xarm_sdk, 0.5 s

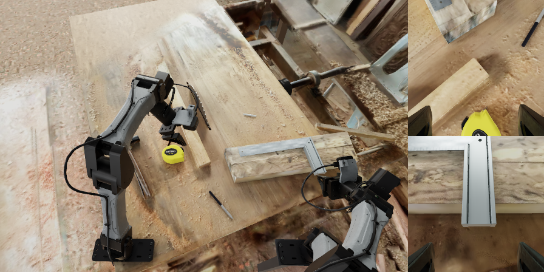R 226 -393 115, 71 11 -69, 16 -99 2, 69. L 348 106 191, -15 -55 -82, -96 29 -2, 69. Camera -106 39 908, 53 1 -85, 1 -100 0
right.set_servo_cartesian([225.6, -393.3, 115.4, 178.6, -46.2, 10.4])
right.set_gripper_position(596)
left.set_servo_cartesian([348.4, 106.0, 190.8, -178.6, -34.8, -107.7])
left.set_gripper_position(599)

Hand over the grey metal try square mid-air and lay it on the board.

right.set_servo_cartesian([225.7, -394.3, 117.6, 178.3, -46.6, 10.7])
right.set_gripper_position(605)
left.set_servo_cartesian([348.3, 105.9, 191.0, -178.6, -34.8, -107.7])
left.set_gripper_position(610)
